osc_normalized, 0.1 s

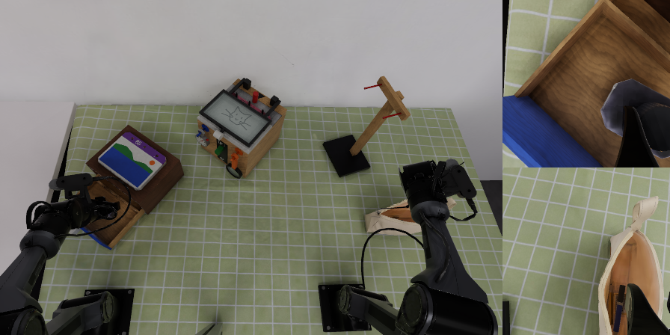R 226 -492 178, 9 -58 -81, -99 -15 0, 23. L 254 348 76, 49 8 -87, 17 -99 0, 26. Camera -9 4 851, 44 -8 -90, -2 -100 7

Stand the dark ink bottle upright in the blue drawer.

[0.000, 0.000, 0.000, 0.000, 0.000, 0.000, 0.53, 0.000, 0.000, -0.004, 0.000, 0.000, 0.000, 0.61]
